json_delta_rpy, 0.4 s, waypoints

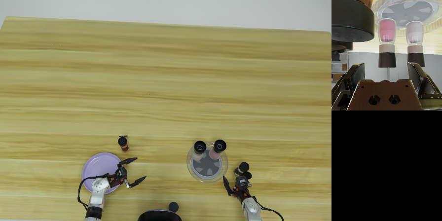R 259 -290 142, 84 27 -47, -30 95 1, 61. L 265 100 165, 50 -86 -11, 87 50 0, 78. Camera 21 -2 1218, 44 0 -90, 5 -100 2

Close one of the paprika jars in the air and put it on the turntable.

{"right": {"position": {"x": -35.1, "y": -31.6, "z": 9.2}, "rotation": {"roll": 0.0, "pitch": -1.5, "yaw": 1.0}}, "left": {"position": {"x": -0.2, "y": -0.3, "z": -0.1}, "rotation": {"roll": 0.1, "pitch": 0.0, "yaw": 0.0}, "grip": 0.99}}
